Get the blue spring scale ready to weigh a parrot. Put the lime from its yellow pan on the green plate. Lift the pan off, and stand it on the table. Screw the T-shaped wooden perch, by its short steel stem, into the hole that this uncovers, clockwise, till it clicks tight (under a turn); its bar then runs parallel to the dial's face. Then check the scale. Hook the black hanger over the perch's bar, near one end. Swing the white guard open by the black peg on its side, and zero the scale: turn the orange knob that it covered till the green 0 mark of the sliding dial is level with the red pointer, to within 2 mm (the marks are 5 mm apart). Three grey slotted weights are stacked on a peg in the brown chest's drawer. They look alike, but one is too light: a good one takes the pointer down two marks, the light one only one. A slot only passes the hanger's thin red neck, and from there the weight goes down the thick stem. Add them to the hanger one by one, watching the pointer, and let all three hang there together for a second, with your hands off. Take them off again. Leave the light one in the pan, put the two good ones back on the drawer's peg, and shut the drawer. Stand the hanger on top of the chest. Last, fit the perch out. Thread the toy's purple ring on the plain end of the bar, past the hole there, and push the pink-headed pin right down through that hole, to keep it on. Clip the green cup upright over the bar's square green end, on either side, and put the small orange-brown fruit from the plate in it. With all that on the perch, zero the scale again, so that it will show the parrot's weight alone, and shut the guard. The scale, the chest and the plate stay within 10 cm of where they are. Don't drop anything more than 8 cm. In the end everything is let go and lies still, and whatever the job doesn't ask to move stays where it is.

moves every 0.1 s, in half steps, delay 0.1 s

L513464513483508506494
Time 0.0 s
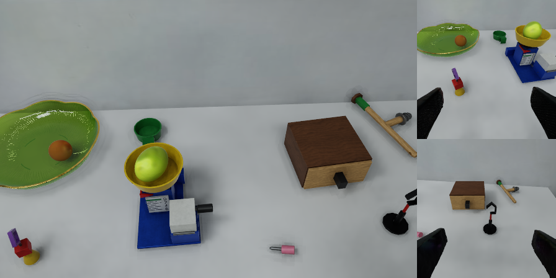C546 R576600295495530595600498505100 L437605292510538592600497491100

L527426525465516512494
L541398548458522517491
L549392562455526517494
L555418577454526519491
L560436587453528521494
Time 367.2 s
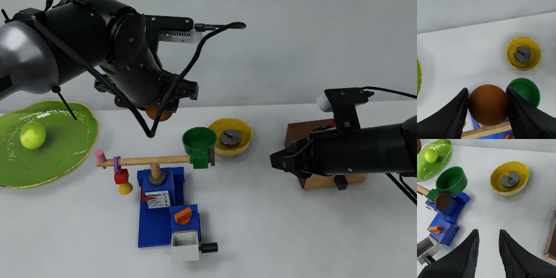C546 R524607342441565547579535550022 L479592357508586550599500484041

L548512486
L531508491
L523510493497500501500
L517512494
L516514496
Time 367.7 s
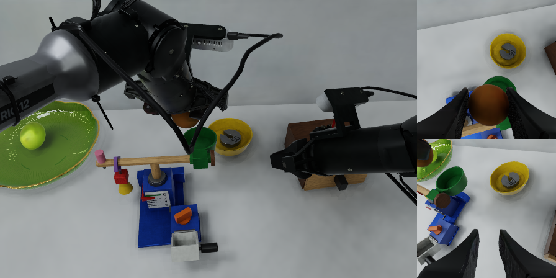C546 R524607342441565547579535550022 L488594355509587549598500483041

L514514497
L513512498
L514510499
L514508499
L513506501
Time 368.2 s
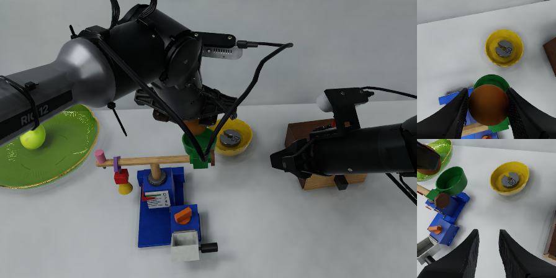C546 R524607342441565547579535550022 L491597354508588548599500483041

L509502501
L503500502
hold
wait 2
L501512505
L499526509
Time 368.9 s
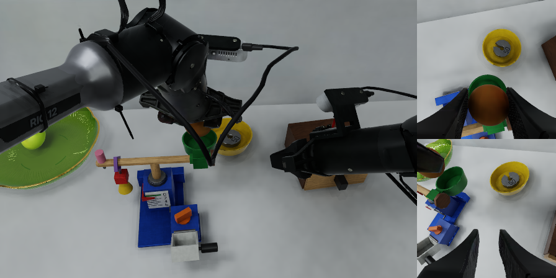C546 R524607342441565547579535550022 L493598354508587548599500483041

L499534509
L497540505
L496536502
L495532501
R521500484512494484500 L495522501
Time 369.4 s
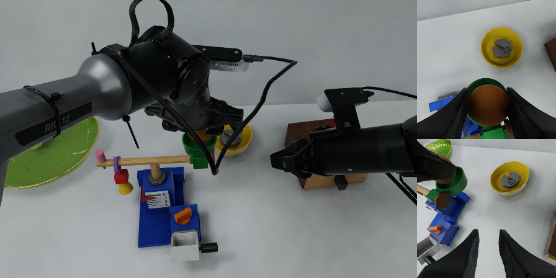C546 R524607342441565547579535550022 L494604355509587549598500482041

R543502467524490468500 L493514500
R560500454534484455500 L494508499
R566498448539480446500 L494506499
R558500446535478444500 L494504499499500502514
R550500443532476442500 L494504499499500502511
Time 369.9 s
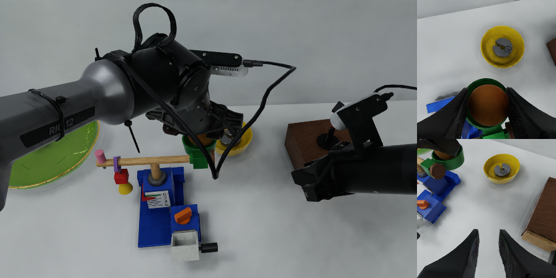C546 R533608334452570553579509560022 L494605355509587549598500482044

R541502443527472442507 L492478493499500502505
R535502444525472443507 L491452488
R533504445524470444508 L487434471497504505500
R533502445522470443505 L487426455498508508500
R533500445519470444507 L483456418496518519495
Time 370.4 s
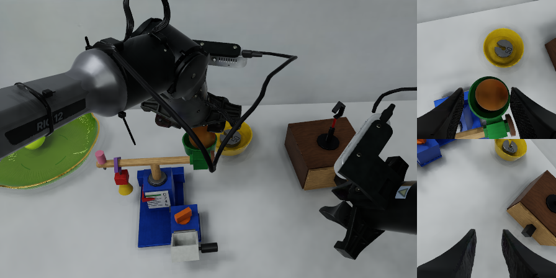C546 R541610321469577556560470574030 L492599354507587549598502482052

R531500444517470445505 L480490388495528527495
R522500462513480463500 L477530382491544539492
R513498482508490482500 L473556393489554547492
R504496498505498496500 L473572416486564547492
R497494501 L477578433484568546492
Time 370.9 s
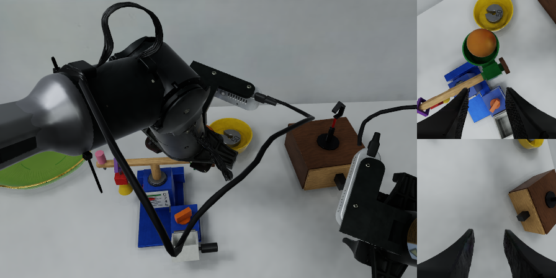C546 R546611313483579559536450579034 L489600334501590544588519457040

R497494501 L482582448483572541492
R497494501 L486582452482574538492
R496494500 L491558469486552527493
R496494500 L496534479492528514500
R496494500 L497514489495510504500
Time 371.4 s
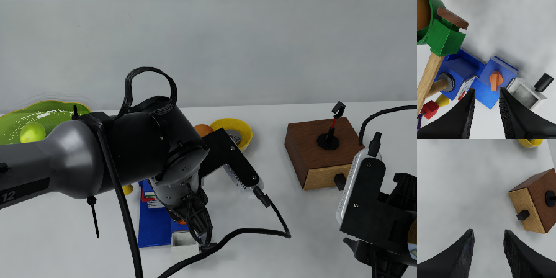C546 R546611313483579559537450578034 L486613325495594535554532422026

R497494501 L498508492
R497494501 L498508492
R497494501 L498508492
R496494500 L496508491
R496494500 L496508491
R497494501 L496508491
R497494501 L498506492
R497494501 L498506492
R497494501 L498506492
R497494501 L497506493
R497494501 L497506493
R497496501 L497504493
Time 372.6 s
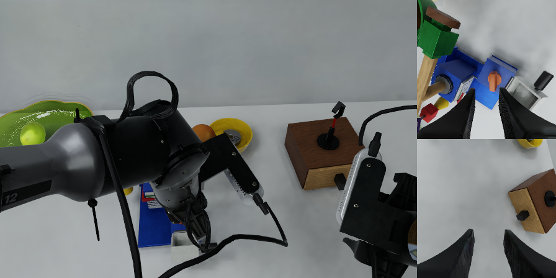C546 R546611313483579559537450578034 L486614325496594535551532420026

L497504493
L497504493
L497504493
L497504493
L499504495
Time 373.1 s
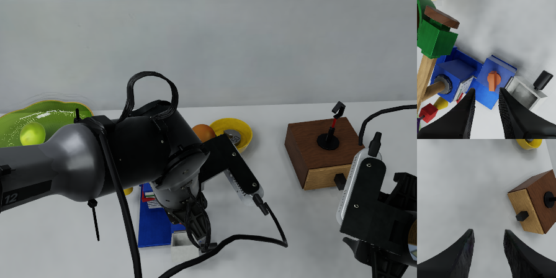C546 R546611313483579559537449578034 L486614325496594534551532420026

L498502496
hold
hold
L499518502500498500500
L500530507500496500500
L501534510
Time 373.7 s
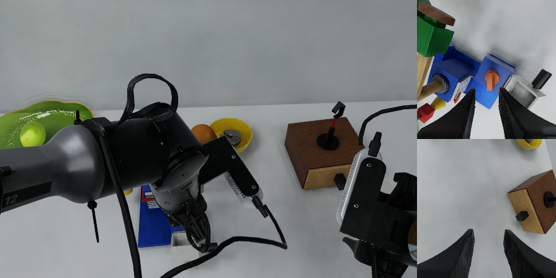C546 R546611313483579559537449578034 L486616324496594533551531420026

L500532512
L499528513
L499524513503498499500
L497520512
L497516512
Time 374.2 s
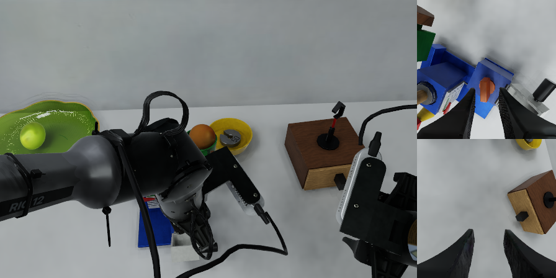C546 R545610313482579559537449578034 L487621325496594533553529420026

L495518513
L495518513
L496516511
L497510510
L498506508
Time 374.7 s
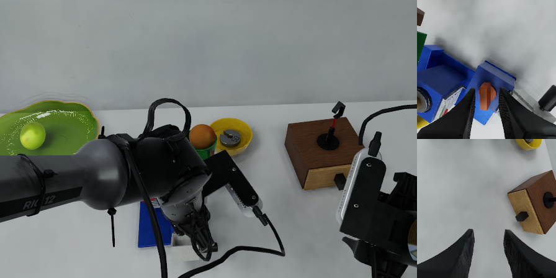C546 R545610313482578559537449578034 L486624326497594533553529420026

L496504507
L496502507
L496502507
L496502507
L496502507
L496502507
L497502505
L498500503
hold
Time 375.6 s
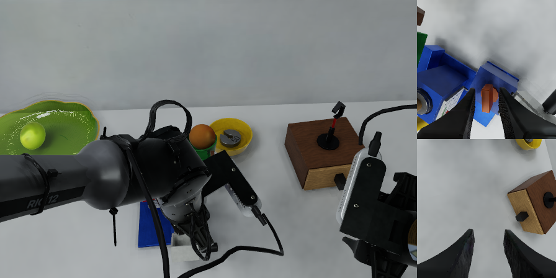C546 R545610313482578559537449578034 L486625327496594533553530421026

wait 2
L499500502500498500495
L500500500500498500495
L500500500500500500492
L500500500500500500492
L500500500500500500492
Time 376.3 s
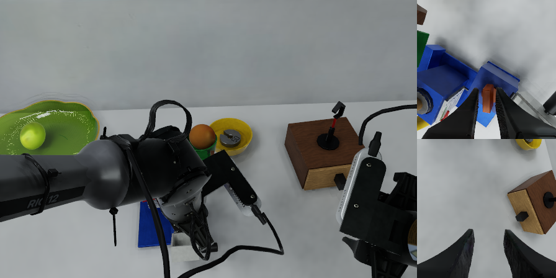C546 R545610313482578559537449578034 L486625327496594533554530421017

L500500500500500500493
L501500498500500500495
L501500498500500500495
L501500498500500500495
L500500500499522509506
